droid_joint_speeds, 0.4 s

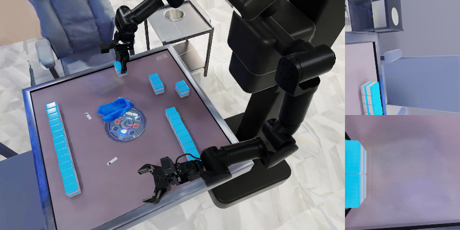R joints -42 -58 61 -61 -70 51 5, 442 -510 67, 26 2 -97, 5 -100 -1, 73. L joints 0 11 -4 -91 8 13 -6, 571 233 181, 96 -15 -23, -16 -99 -2, 107. Camera 571 581 1116, -22 -53 -82, -92 38 0

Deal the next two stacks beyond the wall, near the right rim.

[0.10, 0.26, -0.11, 0.38, 0.31, -0.14, 0.20, 0.47, 0.00, 0.00, 0.00, 0.00, 0.00, 0.00, 0.00, 0.00]
